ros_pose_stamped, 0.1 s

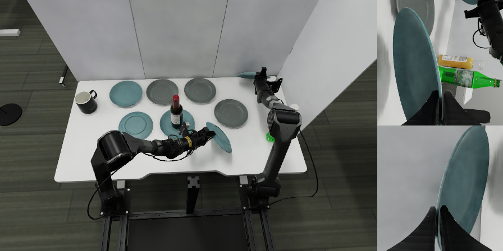R 586 -390 155, 93 -13 -35, -34 6 -94, 3. L 239 -115 162, 45 -82 -36, 17 -31 93, 4. Camera -197 16 1032, 49 -3 -87, -3 -100 2
right_pose: {position: {x: 0.5859, y: -0.3902, z: 0.1547}, orientation: {x: -0.534, y: 0.623, z: -0.430, w: 0.376}}
right_gripper: {position: 0.0030}
left_pose: {position: {x: 0.2386, y: -0.1150, z: 0.1616}, orientation: {x: 0.798, y: 0.206, z: 0.143, w: 0.549}}
left_gripper: {position: 0.0037}

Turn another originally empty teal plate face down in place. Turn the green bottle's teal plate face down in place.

right_pose: {position: {x: 0.5829, y: -0.3898, z: 0.1455}, orientation: {x: -0.534, y: 0.621, z: -0.432, w: 0.377}}
right_gripper: {position: 0.0000}
left_pose: {position: {x: 0.2398, y: -0.1150, z: 0.1475}, orientation: {x: 0.796, y: 0.209, z: 0.143, w: 0.550}}
left_gripper: {position: 0.0000}
